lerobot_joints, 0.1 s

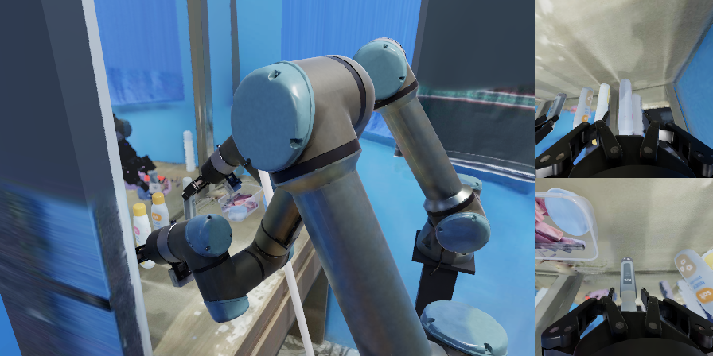R joints 95 -57 104 -182 -97 7, 744 -114 110, 70 -5 -71, 7 100 0, 56. L joints 73 -59 125 -217 -90 0, 668 220 123, 83 -24 -50, 28 96 0, 67. Camera 92 791 645, 36 -84 -41, -92 -40 0
{"right_j1.pos": 95.1, "right_j2.pos": -56.9, "right_j3.pos": 104.0, "right_j4.pos": -182.1, "right_j5.pos": -96.7, "right_j6.pos": 6.8, "right_grip.pos": 64, "left_j1.pos": 73.2, "left_j2.pos": -59.0, "left_j3.pos": 125.0, "left_j4.pos": -216.6, "left_j5.pos": -89.9, "left_j6.pos": 0.3, "left_grip.pos": 77}

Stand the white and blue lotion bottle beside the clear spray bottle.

{"right_j1.pos": 95.3, "right_j2.pos": -59.1, "right_j3.pos": 105.4, "right_j4.pos": -181.4, "right_j5.pos": -96.8, "right_j6.pos": 7.0, "right_grip.pos": 65, "left_j1.pos": 73.2, "left_j2.pos": -59.0, "left_j3.pos": 125.0, "left_j4.pos": -216.6, "left_j5.pos": -89.9, "left_j6.pos": 0.3, "left_grip.pos": 77}
